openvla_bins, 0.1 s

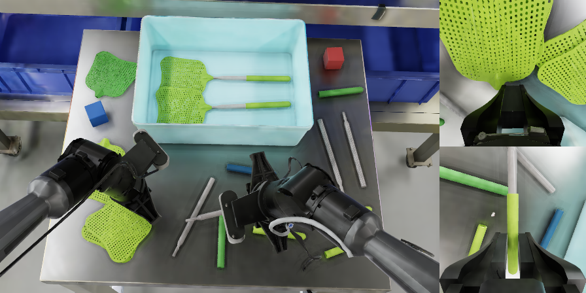R 60 103 817, -22 18 96, -22 -97 13, 12. L -147 89 863, 13 28 95, -66 -69 29, 0. Camera 842, 3 -41 -91

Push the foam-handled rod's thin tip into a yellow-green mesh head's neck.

128 128 128 128 128 128 0 130 133 126 128 134 140 0
